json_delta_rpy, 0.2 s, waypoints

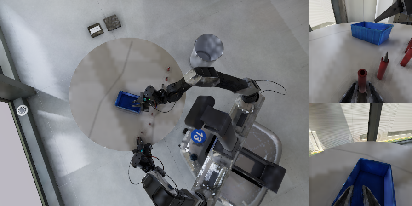R 503 61 507, 70 46 -55, 56 -83 1, 15. L 381 216 449, 65 -47 -59, -58 -81 0, 11. Camera 313 165 1508, 9 -16 -98, -86 -51 0

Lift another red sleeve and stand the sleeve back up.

{"right": {"position": {"x": -32.6, "y": 12.6, "z": 16.2}, "rotation": {"roll": 0.5, "pitch": 0.3, "yaw": -1.0}, "grip": 0.28}, "left": {"position": {"x": -1.7, "y": 0.8, "z": -0.7}, "rotation": {"roll": 0.0, "pitch": 0.0, "yaw": 0.4}, "grip": 0.29}}
